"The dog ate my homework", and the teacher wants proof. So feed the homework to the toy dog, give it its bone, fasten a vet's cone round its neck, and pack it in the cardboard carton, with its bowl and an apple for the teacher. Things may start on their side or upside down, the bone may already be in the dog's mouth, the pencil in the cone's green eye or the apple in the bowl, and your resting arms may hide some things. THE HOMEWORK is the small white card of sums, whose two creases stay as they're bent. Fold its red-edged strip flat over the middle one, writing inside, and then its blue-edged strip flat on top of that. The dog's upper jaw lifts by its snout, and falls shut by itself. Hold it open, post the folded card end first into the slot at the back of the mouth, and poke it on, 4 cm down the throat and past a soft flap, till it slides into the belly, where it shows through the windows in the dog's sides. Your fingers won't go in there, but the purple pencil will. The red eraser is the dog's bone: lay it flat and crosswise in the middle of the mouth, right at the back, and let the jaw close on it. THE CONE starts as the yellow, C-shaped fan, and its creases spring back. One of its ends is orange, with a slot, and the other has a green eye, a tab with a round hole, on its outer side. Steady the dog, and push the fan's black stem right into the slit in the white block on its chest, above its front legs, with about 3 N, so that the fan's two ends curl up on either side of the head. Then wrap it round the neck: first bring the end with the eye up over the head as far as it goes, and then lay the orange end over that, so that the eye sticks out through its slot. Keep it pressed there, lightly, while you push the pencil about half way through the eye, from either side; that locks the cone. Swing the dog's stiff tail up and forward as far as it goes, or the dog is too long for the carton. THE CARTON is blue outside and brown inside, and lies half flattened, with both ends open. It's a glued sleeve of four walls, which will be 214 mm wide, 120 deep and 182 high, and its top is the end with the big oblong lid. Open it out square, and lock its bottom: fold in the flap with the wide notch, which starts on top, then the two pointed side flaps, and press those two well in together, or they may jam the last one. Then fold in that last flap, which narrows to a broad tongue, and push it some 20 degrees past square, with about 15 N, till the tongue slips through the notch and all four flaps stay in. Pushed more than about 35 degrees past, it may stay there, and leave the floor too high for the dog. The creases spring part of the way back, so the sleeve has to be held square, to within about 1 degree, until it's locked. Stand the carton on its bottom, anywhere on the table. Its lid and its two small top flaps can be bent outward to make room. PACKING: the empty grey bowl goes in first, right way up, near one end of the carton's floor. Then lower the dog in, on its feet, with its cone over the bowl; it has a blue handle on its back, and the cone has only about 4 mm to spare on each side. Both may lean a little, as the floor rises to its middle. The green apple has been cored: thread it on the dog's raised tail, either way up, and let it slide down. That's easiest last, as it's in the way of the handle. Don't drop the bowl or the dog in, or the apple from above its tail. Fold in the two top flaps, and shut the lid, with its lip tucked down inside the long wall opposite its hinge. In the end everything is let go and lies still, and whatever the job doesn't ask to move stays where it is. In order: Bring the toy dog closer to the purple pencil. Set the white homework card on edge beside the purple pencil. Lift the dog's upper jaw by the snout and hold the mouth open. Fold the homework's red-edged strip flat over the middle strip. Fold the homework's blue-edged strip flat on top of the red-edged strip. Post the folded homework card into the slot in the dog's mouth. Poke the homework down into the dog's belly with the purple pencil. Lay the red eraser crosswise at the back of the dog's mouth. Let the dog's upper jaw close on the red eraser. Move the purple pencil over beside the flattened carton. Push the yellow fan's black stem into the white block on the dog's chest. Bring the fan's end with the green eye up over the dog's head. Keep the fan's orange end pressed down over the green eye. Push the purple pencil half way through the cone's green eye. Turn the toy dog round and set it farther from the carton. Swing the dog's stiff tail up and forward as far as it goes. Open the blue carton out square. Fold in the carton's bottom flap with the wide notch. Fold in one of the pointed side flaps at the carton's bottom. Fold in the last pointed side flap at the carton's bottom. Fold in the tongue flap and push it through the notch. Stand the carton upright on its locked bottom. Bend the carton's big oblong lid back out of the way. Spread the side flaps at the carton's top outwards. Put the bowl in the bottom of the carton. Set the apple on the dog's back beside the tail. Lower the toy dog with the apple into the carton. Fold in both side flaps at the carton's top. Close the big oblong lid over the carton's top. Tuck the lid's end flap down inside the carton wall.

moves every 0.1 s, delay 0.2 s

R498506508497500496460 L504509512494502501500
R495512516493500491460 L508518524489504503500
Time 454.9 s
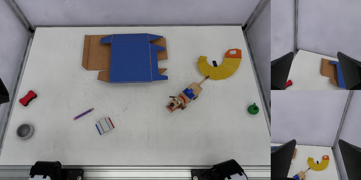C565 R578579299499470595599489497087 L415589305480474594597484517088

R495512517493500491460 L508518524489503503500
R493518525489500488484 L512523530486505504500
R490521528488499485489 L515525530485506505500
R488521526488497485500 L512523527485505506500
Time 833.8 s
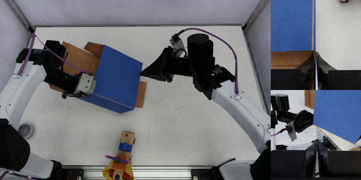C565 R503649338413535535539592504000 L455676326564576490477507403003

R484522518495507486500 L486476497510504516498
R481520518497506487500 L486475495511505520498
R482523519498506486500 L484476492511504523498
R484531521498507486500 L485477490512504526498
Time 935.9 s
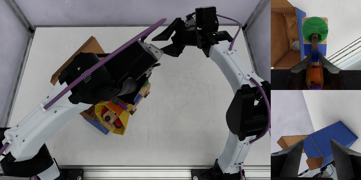C565 R520664376426552544544586474055 L498639315530584546579505439012

L489471525508499488490
L479470534508498488490
L473469538509499488490
L477467532510501488490
L479465530512503487490
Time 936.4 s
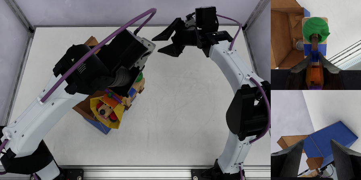C565 R520664376426552544544586474055 L492641322528585544580504441012

L480464529513504486490
L488464522513504486490
L489467521513503487490
L492471519514503487490
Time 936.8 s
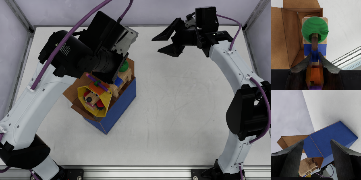C565 R520664376426552544544586474055 L482642331527586543582503442012

L496479516513504487490
L498483515514503487490
L504477513515503487490
L511474511516503487490
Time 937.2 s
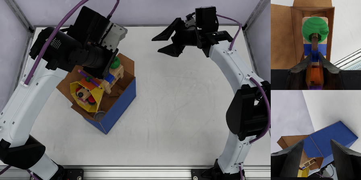C565 R520664376426552544544586474055 L475645335528587541581502442012

L515471511517502486490
L514472510517501486490
L512472509516501487490
L512468509516501487490
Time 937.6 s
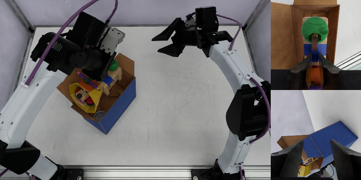C565 R520664376426552544544586474055 L474650335528587540581501441012

L513468510516501487490
L513469510516501488490
L512470509515501488490
L512470509515501488490
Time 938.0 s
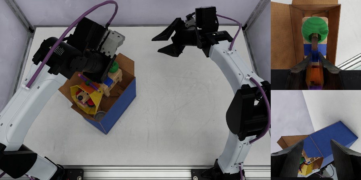C565 R520664376426552544544586474055 L474653335529586541580501441012

L512467509515501488490
L512464509515501488490
L512461509515501488490
L512461509515501488490
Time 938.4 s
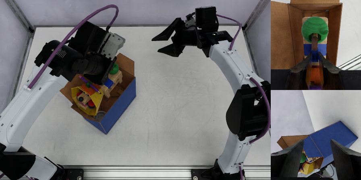C565 R520664376426552544544586474055 L474655335529587541580501440012

L512462509515501488490
L512461509515501488490
L512461509515500488490
L512462508515500488490
L512462508514500488490
L513465510514501488490
L513468512514501488490
L514471513514501488490
L514471513514501488490
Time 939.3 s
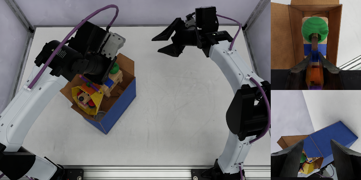C565 R520664376426552544544586474055 L474655336529586541580501440012

L514471513513501488490
L514470514514501488490
L515472515514500488490
L514472515513500488490
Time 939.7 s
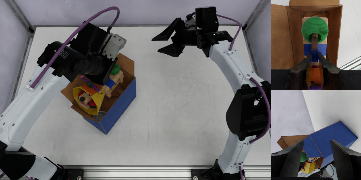C565 R520664376426552544544586474055 L475657336530586541580501440012

L513470514513500488490
L512467513513500488490
L512467513513500489490
L512467512513500489490
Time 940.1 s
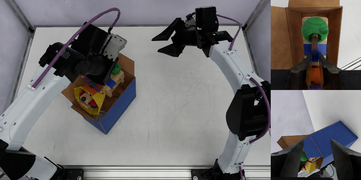C565 R520664376426552544544586474055 L475658337531586541580501440012

L512467512513500489490
L512467512513500489490
L512467512513500489490
L512467512513500489490
L512468511513500489490
L510470510511500490490
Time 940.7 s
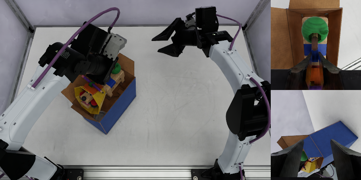C565 R520664376426552544544586474055 L475658337531585542580500440012

L508476508509500492490
L507484507506500495490
L507488508505500496490
L507488508505500496490
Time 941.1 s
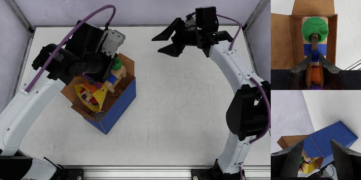C565 R520664376426552544544586474055 L476653338536581547579500439012

L506493509504499497490
L506498509503499498490
L506503510502498499490
L506508510501498500490
L506514511500498501490
L506520511
L506525511
L506528512
L506526512
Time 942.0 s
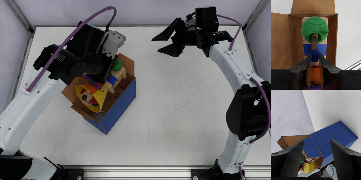C565 R520664376426552544544586474055 L476655338535582546579500439012

L507523513503498499490
L507521513504498498490
L507522513505498498490
L506525512505498498490
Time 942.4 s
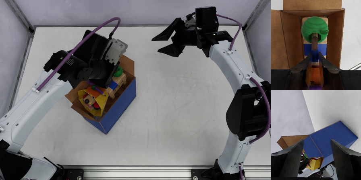C565 R520664376426552544544586474055 L476665338533584543579499439012

L506526511505498497490
L505525511506498497490
L506521512506498497490
L506510512507498496490
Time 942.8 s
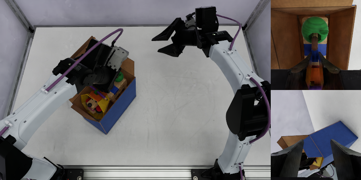C565 R520664376426552544544586474055 L476676338532585541579499439012

L506506512507498496490
L505506511507498497490
L504506509506498497490
L503505507504498498490
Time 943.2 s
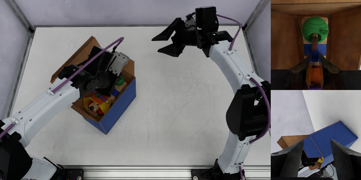C565 R520664376426552544544586474055 L477683338533585542579499439012

L502503507504498498490
L502502507504498498490
L502501507504498499490
L501503505504498499490
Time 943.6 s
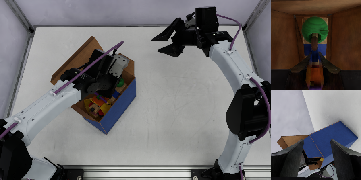C565 R520664376426552544544586474055 L477686338533585542579499439012

L501503505503498499490
L500505504503498499490
L500503504503498499490
L501500506504499499490
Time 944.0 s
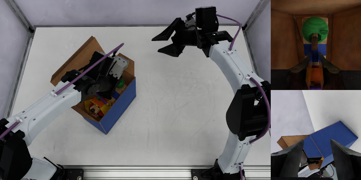C565 R520664376426552544544586474055 L476688338533585542579499439012

L502499506503499499490
L502499506503498499490
L502499506503498499490
L502499506503498499490
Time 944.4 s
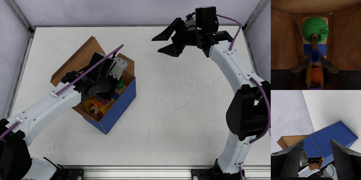C565 R520664376426552544544586474055 L476689337533585542579499439012

L502499506503498499490
L502499506503499499490
L502499506503499499490
L501501505503498499490
L500504505503498499490
L500506505503498499490
L499508504503499500490
L499507505
L500507505
L500507505
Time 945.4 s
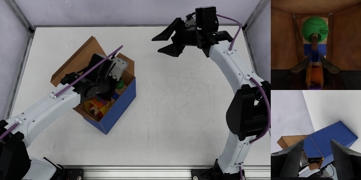C565 R520664376426552544544586474055 L476689337533584543579500439012

L500507505
L500507505
L500507505
L500507505
L500507505
L500506504
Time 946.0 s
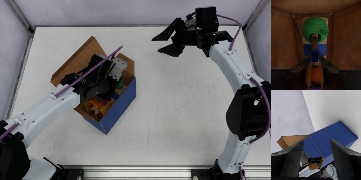C565 R520664376426552544544586474055 L476689337534583544579500439012

L500506503
L500506503
R500500500500500500492 L498495501500499500517
R500500500500500500492 L497484498500499500517
R500500500500500500484 L495471495500499500516
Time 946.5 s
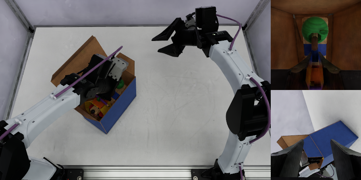C565 R520664376426552544544586474054 L476689338534583544579500439012

R500500500500500500484 L492461489
R500500500500500500484 L489453486497500502500
R500500500500500500484 L487455481494500504500
R500500500500500500484 L485467478491500506500
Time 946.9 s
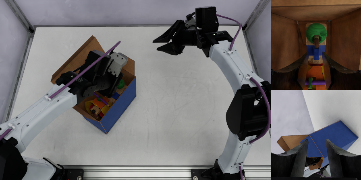C565 R520664376426552544544586474034 L478680340537578550580501439028

R500500500500500500484 L483472476490500507500
R500500500500500500487 L482473474489500508500
R500500500500500500489 L478472470491500507500
R500500500500500500492 L476471467493501505500
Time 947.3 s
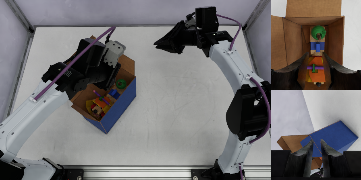C565 R520664376426552544544586474012 L477665340539576552580501439028

L470478460495501503500
L465480455496502502500
L471488462496502502500
L473494460496503502500
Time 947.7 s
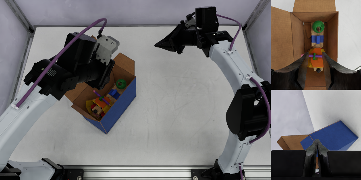C565 R520664376426552544544586474000 L473652335540574555580502440028

L474503459494504503500
L476511461492504504500
L473508459494503502500
L473507457495504501500
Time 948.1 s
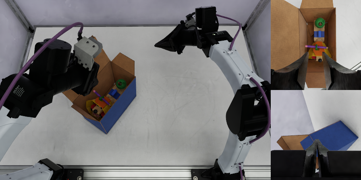C565 R520664376426552544544586474000 L466642327544566561580503440028

R489500496500499500500 L471514453495504501500
R478499492500497500500 L471519451495504500500
R468499488500497500500 L472527451494504501500
R458499484500496500500 L474532452493504501500
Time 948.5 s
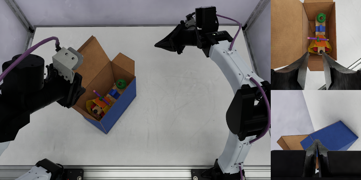C565 R520664376426551544544586474000 L458638318546559566580504440028

R456498483500496500500 L479535458492505501500
R458499483 L484538463491506501500
R465500486499499500500 L492544472490508502500
R470500488 L498548479488510502500
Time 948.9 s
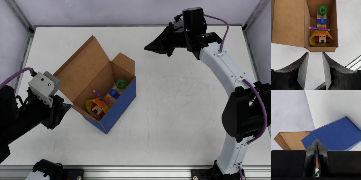C565 R508664372423551539545586477000 L448639306548551572581506442028

R480501492499501499500 L503542483488510502500
R487502494 L505535488489509502500
R491502496 L507530489490509501500
R493501497500501499500 L507530491491508501500
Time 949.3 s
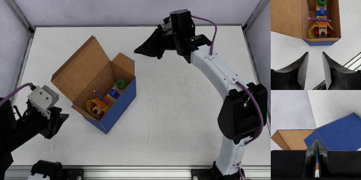C565 R499663368422551537546586479000 L446648302549552570579506439028

R492501496 L506528492491507501500
R492501496 L505524493492506501500
R493501496 L504522494492506500500
R494501497 L504522493492505500500
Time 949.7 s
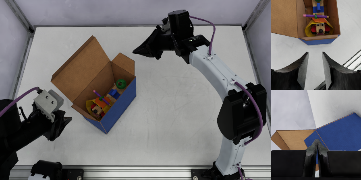C565 R498663368422551537546586478000 L447653302552553566576506435028

R495501497 L503523493491505500500
R496501498 L505522492491506500500
R496501498 L504519492491505500500
R496501497 L504517491491504500500
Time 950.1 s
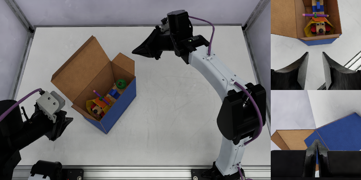C565 R498663368422551537546586479000 L447656302553553566575507434028

R496501497 L504515491491504500500
R496501497 L504515491491503500500
R496501497 L504515491490503500500
R496501497 L503516490490503500500
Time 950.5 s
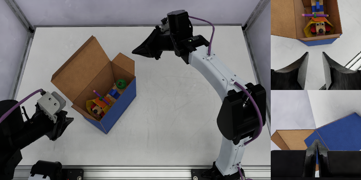C565 R498663368422551537546586479000 L447657303554553566574507433028

R496501497 L503516490490503500500
R497501498 L503516490490503500500
L503516490490503500500
L503516490490503500500
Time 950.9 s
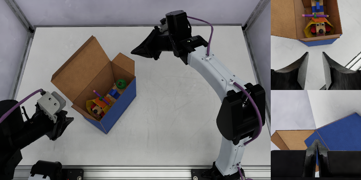C565 R497663368423551537546586479000 L447657303554553566574507433028

L503516490490503500500
L503515491490503500500
L502514491491502501500
L501511493492501501500
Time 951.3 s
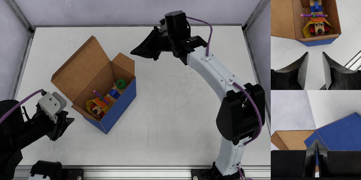C565 R496664368423551538547586478000 L448658302556553564573506432028

L500509494494500501500
R501499499 L500507494495500501500
R501498499 L500507494495501501500
R501498499 L500507494495500501500
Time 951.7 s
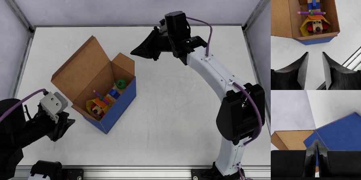C565 R497664367423552537547586478000 L448659302556555562572504431028

L500507495495500501500
L500507495495500501500
L500507495495500501500
L500507495495500501500
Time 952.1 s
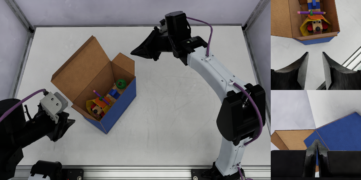C565 R497664367423551538547586478000 L448659302556555562572504431028

L500507495495500501500
L499507495495500501500
L499507495495500501500
L499506496496500501500
L500504496497500500500
L500504496
L500504496
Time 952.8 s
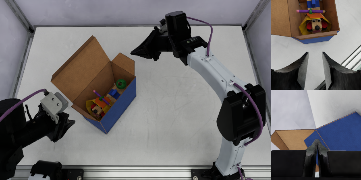C565 R497663367423551538547586478000 L448660301556556561572503431028

R495501491 L508503505
R489501481 L515502514
R484499472 L520501522
R478494469 L520498531
R476491471 L517498535501495500500
R477493475 L517497537503494499500
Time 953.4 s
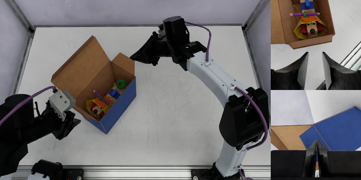C565 R495665361423552536547585477000 L453661303559559555568501427028

R478501477 L516500534504494498500
R479506479 L514502530505495498500
R483508484 L510502525506495498500
R486510488 L507502521506496498500
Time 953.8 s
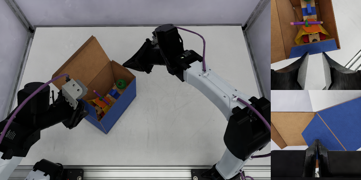C565 R489663352423552538547586479000 L458664311557562554569499428028

R488511491499500501500 L506501518506496498500
R490513491 L505502515504496499500
R490513491 L504503511502497499500
R491512492 L502503509501497499500
